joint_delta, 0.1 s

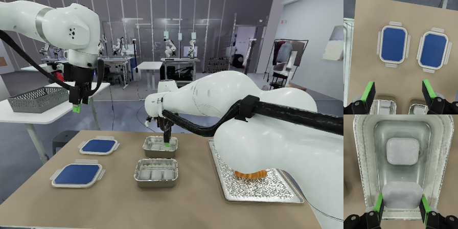R joints 52 38 -26 -80 17 113 -61, 602 -21 70, -1 -1 -100, 100 -7 -1, 60. L joints -12 -9 -6 -102 13 85 -114, 469 322 334, -5 27 -96, 99 14 -2, 76. Camera -83 -43 575, 90 0 -44, 1 -100 1

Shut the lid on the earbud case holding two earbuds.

R496517510477509542493459 L500500500500500500500499
